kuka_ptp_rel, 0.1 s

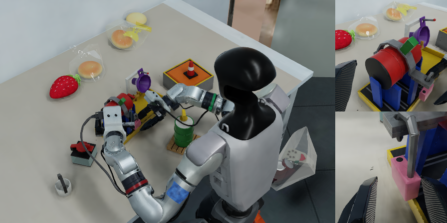R joints -50 -7 19 26 1 20 59, 341 90 60, 16 92 -37, 99 -17 0, 39. L joints -8 51 21 -22 -53 34 -30, 330 184 186, 77 -62 -12, -62 -78 2, 81. Camera -424 649 1089, 52 -47 -72, -67 -74 0

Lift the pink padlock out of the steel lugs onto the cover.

R: PTP_REL {A1 -0.16, A2 -0.06, A3 -0.02, A4 -0.06, A5 0.07, A6 0.42, A7 0.06}
R: GRIP(3.1)
L: GRIP(82.5)
